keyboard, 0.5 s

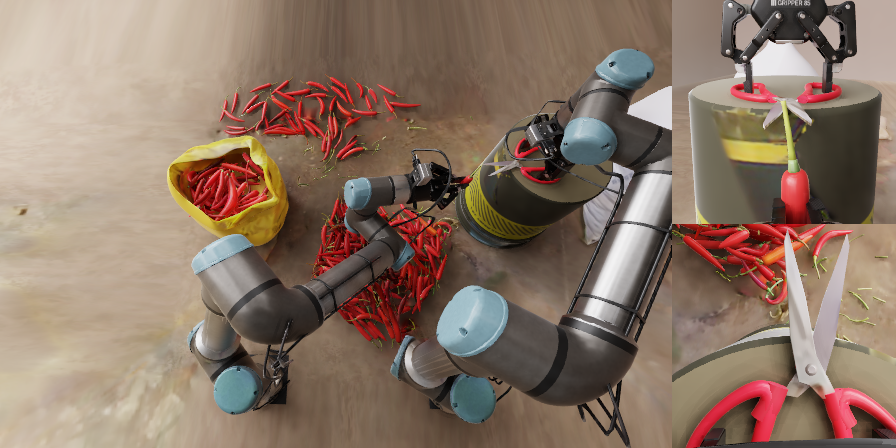R 466 763 421, 0 100 0, -25 0 97, 88. L 295 804 386, 95 26 19, 20 0 -98, 15. Camera 1131, -5 94 32, 100 6 0

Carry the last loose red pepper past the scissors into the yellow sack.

L> d3 f1 w1 x15
